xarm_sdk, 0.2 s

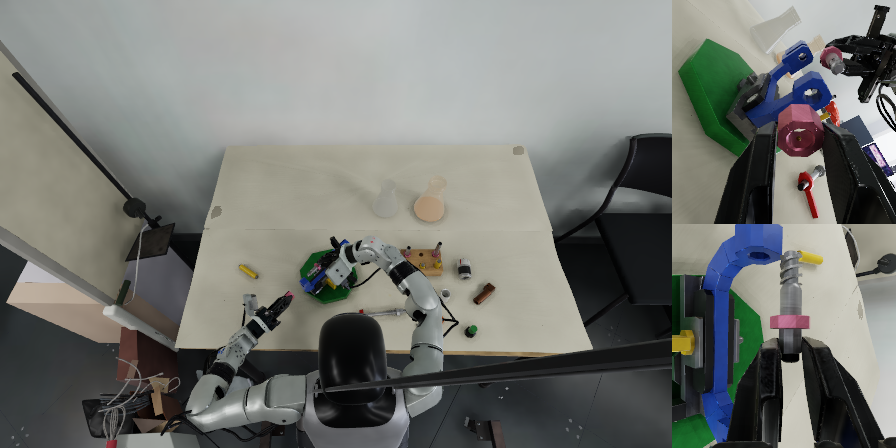R 352 70 138, 9 78 -62, 48 51 71, 12. L 268 168 96, 70 -71 0, -41 -41 82, 24. Camera -96 17 1053, 53 1 -85, -3 -100 -3
right.set_servo_cartesian([351.9, 69.7, 137.5, 131.0, -18.9, 157.3])
right.set_gripper_position(122)
left.set_servo_cartesian([268.1, 168.2, 95.6, 90.3, -35.1, 44.4])
left.set_gripper_position(242)

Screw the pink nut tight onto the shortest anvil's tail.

right.set_servo_cartesian([351.9, 69.6, 137.5, 131.0, -18.9, 157.2])
right.set_gripper_position(0)
left.set_servo_cartesian([272.2, 159.5, 103.7, 89.1, -35.3, 45.5])
left.set_gripper_position(0)
